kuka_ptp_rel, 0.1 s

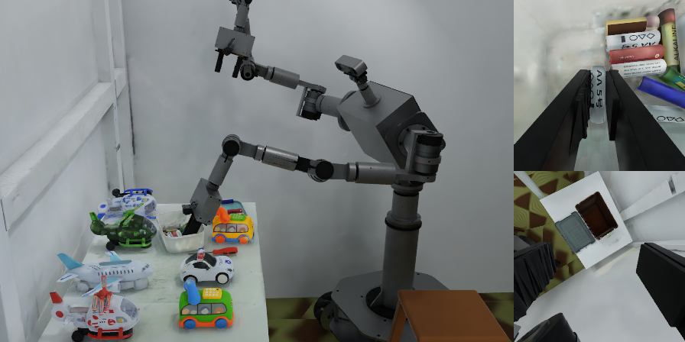R joints 59 54 -120 65 -132 146 -12, 416 -404 373, 31 3 -95, 65 -73 19, 72. L joints -42 81 -71 -12 -14 80 -15, 748 283 22, 45 -4 -89, -10 -99 0, 13. Camera 1057 1743 766, -32 -88 -34, -94 34 0

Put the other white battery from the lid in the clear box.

L: PTP_REL {A1 -0.14, A2 0.05, A3 0.01, A4 0.25, A5 0.01, A6 -0.09, A7 0.03}
L: GRIP(8.6)
